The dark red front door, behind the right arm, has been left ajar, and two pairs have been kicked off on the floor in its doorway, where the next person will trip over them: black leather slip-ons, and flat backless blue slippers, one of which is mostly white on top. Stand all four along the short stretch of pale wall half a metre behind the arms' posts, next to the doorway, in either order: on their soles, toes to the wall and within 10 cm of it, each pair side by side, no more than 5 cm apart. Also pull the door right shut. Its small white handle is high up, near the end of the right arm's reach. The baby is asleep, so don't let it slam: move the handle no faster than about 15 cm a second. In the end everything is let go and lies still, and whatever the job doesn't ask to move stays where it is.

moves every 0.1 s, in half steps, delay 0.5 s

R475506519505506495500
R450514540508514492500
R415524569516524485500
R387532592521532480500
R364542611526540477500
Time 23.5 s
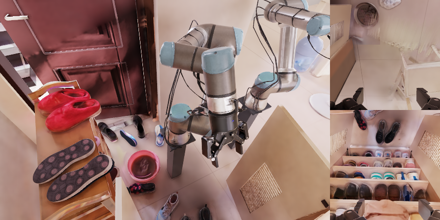C550 R544632309521587455589501545087 L707635386520588456590501543087

R351546626528544474500
R344550637530548474500
R343554643530550474500
R346558648530552474500
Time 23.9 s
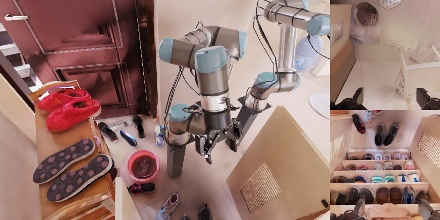C550 R537634314522588458592496539087 L707635386520588456590501543087

R347562650530554474500
R350566655532556476500
R352570657532556476500
R355578660534556477500
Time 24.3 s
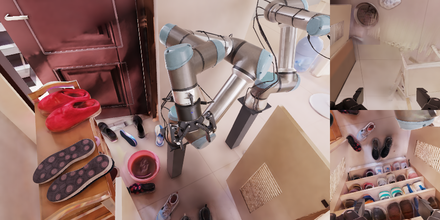C550 R517640330523591465597483520087 L707635386520588456590501543087

R357584663533558479500
R364592666533558481500
R368598667533560483500
R380606670533560483500
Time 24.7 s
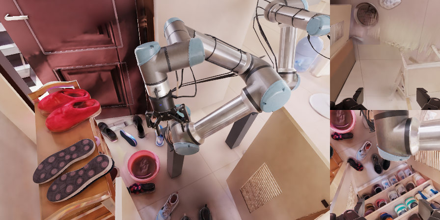C550 R498648347525593472596473494087 L707635386520588456590501543087

R388614672534560485500
R402624673532560487500
R414632673531562489500
R434644674529560490500
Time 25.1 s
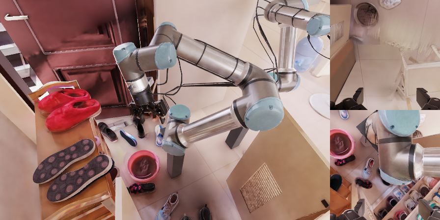C550 R481658367527594479589467468087 L707635386520588456590501543087

R449652671526560492500
R465660666526560494500
R474666662524560493500
R477674657526560494500
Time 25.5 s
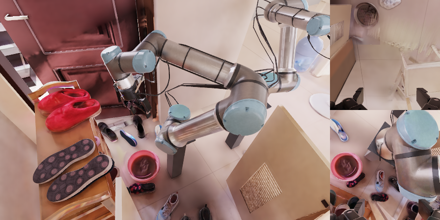C550 R467672387528595485576468443087 L707635386520588456590501543087

R477678651526560494500
R474684642528560492500
R470688635528562492500
R464692625531562491500
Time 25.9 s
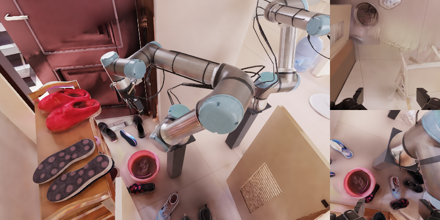C550 R460690407528595488558474423087 L707635386520588456590501543087

R459696618531564491500
R454700606535564489500
R449704599536564487500
R442708585540564486500
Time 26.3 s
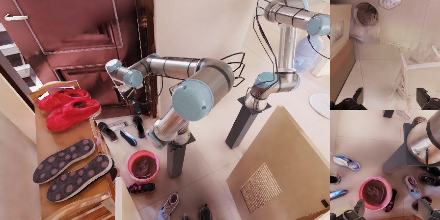C550 R457711425528596492536482408087 L707635386520588456590501543087

R436712576540564486500
R433714569544564487500
R435718563548566488500
R447720562551568493500
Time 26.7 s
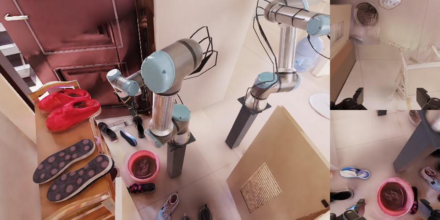C550 R451735440530595497509494401087 L707635386520588456590501543087

R459722563554570498500
R483722568556574506500
R505722571557576513500
R538714576556578523500
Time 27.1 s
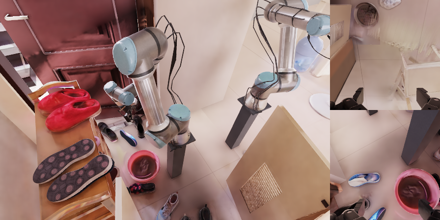C550 R444760449536593504483511402087 L707635386520588456590501543087

R566706580557580529500
R595686581553578538500
R617668580550576544500
R636656578544572549500
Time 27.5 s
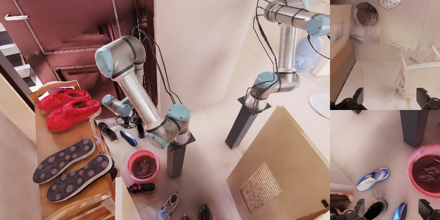C550 R439786457539591514456532416087 L707635386520588456590501543087

R649648574542570550500
R652648571538566551500
R650650571534562551500
R636648561527552543500
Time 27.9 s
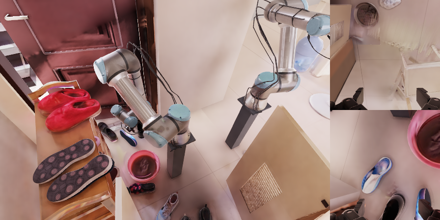C550 R447811467533592523427540444087 L707635386520588456590501543087

R621646554522544538500
R597632542517532526500
R577620534510522519500
R551586522506512512500
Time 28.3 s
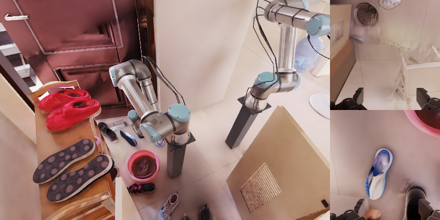C550 R464829477521593530408529474087 L707635386520588456590501543087

R532556513503506507500
R517532506
R508516502
R504508501
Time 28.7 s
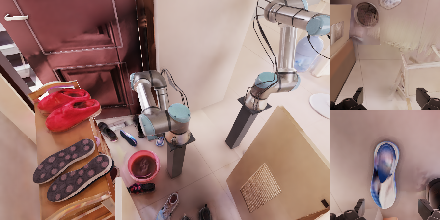C550 R478846483513593535402517493087 L707635386520588456590501543087

hold
hold
hold
hold
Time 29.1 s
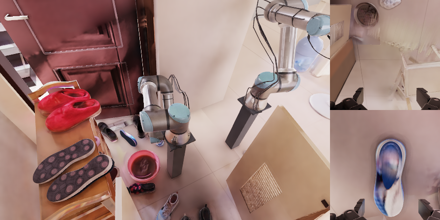C550 R482853485512593536401514496087 L707635386520588456590501543087

hold
hold
R509530496499502504500
R520564492496502507500
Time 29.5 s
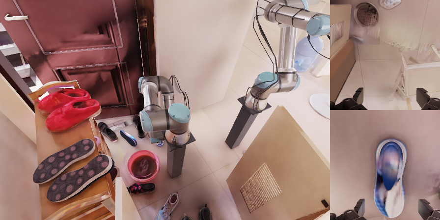C550 R482854485511593536401514496087 L707635386520588456590501543087

R523592497497502514500
R522610503496502518500
R515606507498500518500
R510598510498500518500
R506580510499500514500
R502564509499500512500
R501548506500500508500
R501538504498500508500
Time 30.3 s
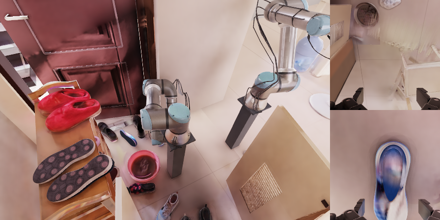C550 R484864485506594535400508496087 L707635386520588456590501543087

R499526504
R500518502
R500510502500500502460
R500506500500500500460
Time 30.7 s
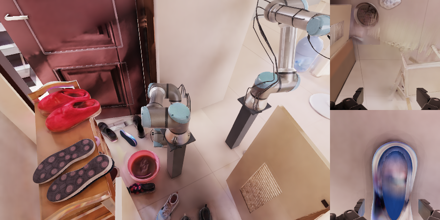C550 R485874486501594534400502496087 L707635386520588456590501543087

R500504500500500500460
hold
R500502500500500500460
R500502500500500500460
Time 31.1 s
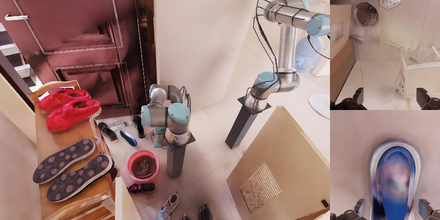C550 R485877486499594534400500496087 L707635386520588456590501543087

R500500498500500500460
R500500498500500500460
hold
hold
